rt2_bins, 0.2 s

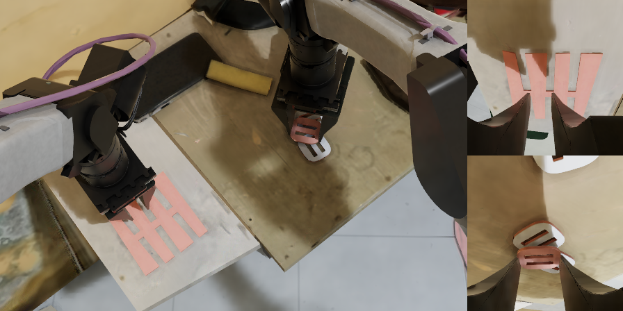R 362 -30 16, -1 -4 -100, -26 -97 4, 41. L 234 203 38, 11 12 -99, 64 -77 -3, 22. Camera 7 -3 708, 41 10 -91, 4 -99 -9

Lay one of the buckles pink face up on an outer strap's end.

0 123 136 139 129 128 152 152 124 134 136 127 128 128 194
